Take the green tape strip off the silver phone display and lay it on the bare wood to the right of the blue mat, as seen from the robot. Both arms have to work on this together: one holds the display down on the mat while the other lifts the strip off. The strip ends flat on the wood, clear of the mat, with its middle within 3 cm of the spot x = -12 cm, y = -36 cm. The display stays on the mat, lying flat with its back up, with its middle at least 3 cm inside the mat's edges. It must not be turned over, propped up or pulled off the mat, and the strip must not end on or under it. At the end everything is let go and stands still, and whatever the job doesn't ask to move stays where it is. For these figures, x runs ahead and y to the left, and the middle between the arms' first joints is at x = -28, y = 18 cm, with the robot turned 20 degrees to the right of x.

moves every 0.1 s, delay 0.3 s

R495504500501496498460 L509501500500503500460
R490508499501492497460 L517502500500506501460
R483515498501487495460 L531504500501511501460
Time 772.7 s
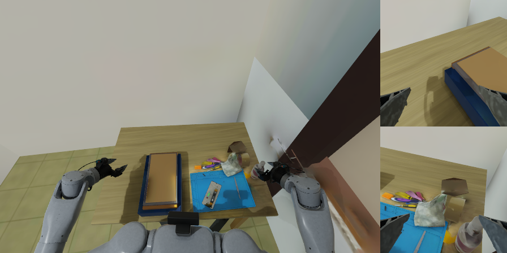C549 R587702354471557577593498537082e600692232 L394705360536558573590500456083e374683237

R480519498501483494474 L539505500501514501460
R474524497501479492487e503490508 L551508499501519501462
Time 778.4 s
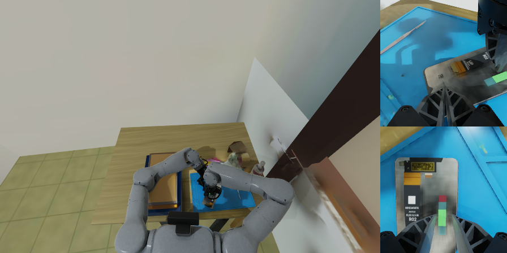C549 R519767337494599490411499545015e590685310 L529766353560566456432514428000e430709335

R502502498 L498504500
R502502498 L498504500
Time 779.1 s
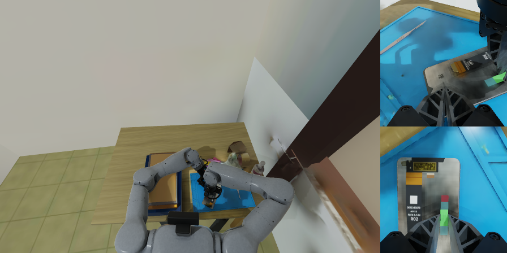C549 R519767336495599489410500545008e590684311 L529766353560566456432514428000e430709335

R501484502 L498504500
R500490501 L498504500
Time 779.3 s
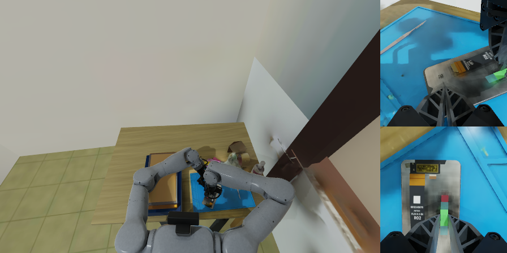C549 R519765336495599488411501545008e590683310 L529766353560566456432514428000e430709335

R499496499 L498504500
L498504500
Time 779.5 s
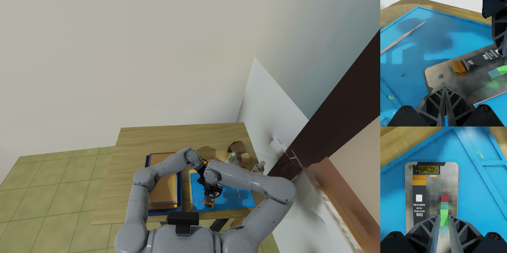C549 R520762336495599488411500545008e589679310 L529766353560566456432514428000e430709335

L498504500
L498504500
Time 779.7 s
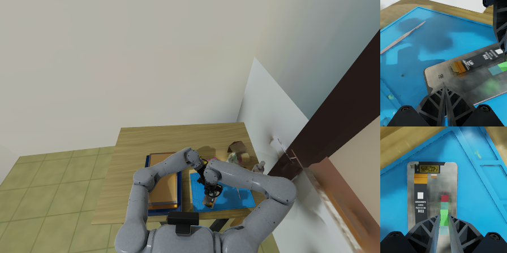C549 R520760337495599489411500545008e589678310 L529766353560566456432514428000e430709335

L498504500
L498505500
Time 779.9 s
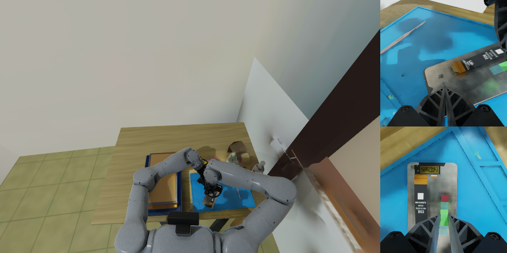C549 R519760336495599489411500545008e590678309 L529766353560566456432514428000e430709335

L498505500
R506499501501505501495 L498504500
R512499502501509501495 L498504500
R521498503500515501495 L498505500
R527497504500520501506 L498505500
R536496505500526502500e523499464 L498504500
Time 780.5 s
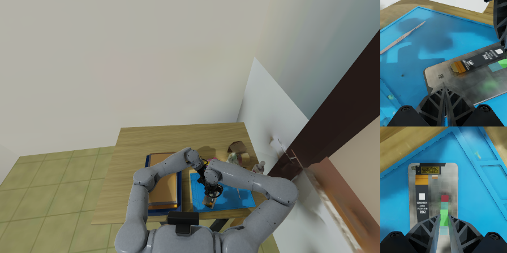C549 R521759336494599489412500548007e591679308 L529766353560566456432514428000e430709335

R542496505500530502500e524502459 L498504500
R546495508501532502500 L498504500
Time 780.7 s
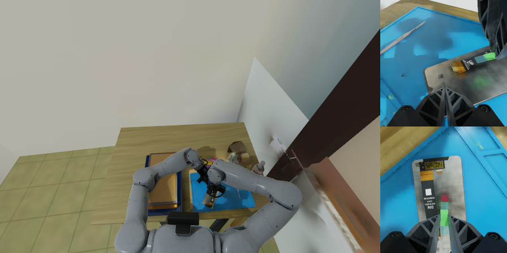C549 R525759337492599490419499558007e594679303 L529766353560566456432514428000e430709335

R546496507500533502500 L498504500
R548498507500534502500 L498504500
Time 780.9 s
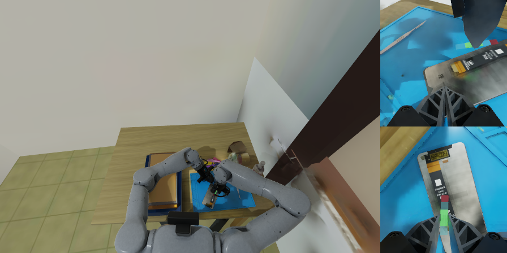C549 R532758338489599492431499573007e599680296 L529766353560566456432514428000e430709335

R548498507500534503500 L498505500
R548499507500534503500 L498505500
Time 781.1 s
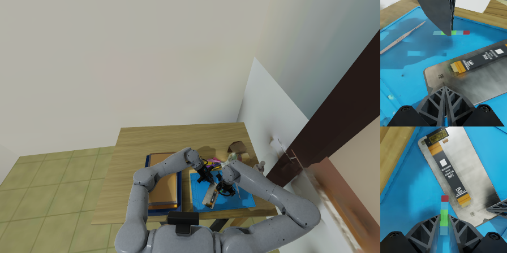C549 R541757339487599495449498586007e603682288 L529766353560566456432514428000e430709335

R548500507500534502500 L498504500
R548501506500534502500 L498504500
